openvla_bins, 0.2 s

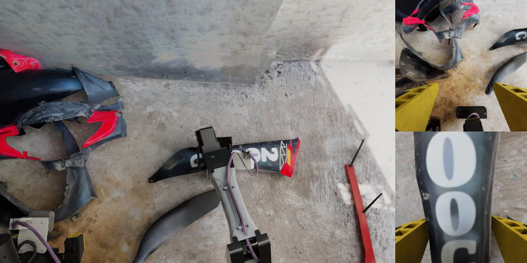R 103 95 991, 35 4 93, 5 100 -6, 93. L -329 242 663, -4 -23 97, 100 1 4, 94. Camera 1026, 5 -24 -97

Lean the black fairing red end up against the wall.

128 128 128 128 128 128 255 128 128 128 128 128 128 255
